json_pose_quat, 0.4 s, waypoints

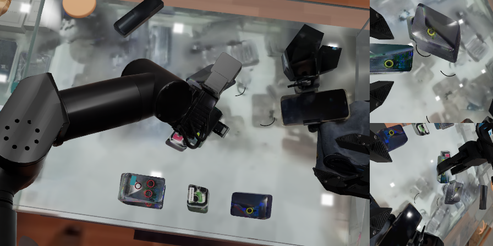R 432 -239 156, 35 57 -75, 85 -53 -1, 74. L 523 10 28, 26 -10 -96, -46 -89 -3, 69. Camera 165 13 1061, 32 4 -95, 13 -99 0
{"right": {"position": [0.432, -0.239, 0.156], "rotation": [0.175, -0.818, -0.452, -0.310], "gripper": 0.074}, "left": {"position": [0.523, 0.010, 0.028], "rotation": [0.018, 0.961, -0.236, 0.141], "gripper": 0.069}}

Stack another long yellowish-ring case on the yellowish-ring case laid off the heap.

{"left": {"position": [0.523, 0.010, 0.025], "rotation": [0.017, 0.961, -0.235, 0.142], "gripper": 0.052}}
